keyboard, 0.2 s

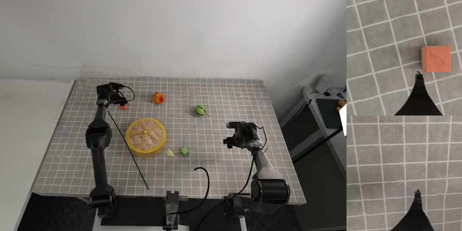R 340 886 419, 11 99 12, 99 -11 -3, 53. L -308 946 730, 8 93 35, 97 0 -24, 54. Camera 1023, 2 83 56, 100 -3 0

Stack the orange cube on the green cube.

L> d2 f8 w5
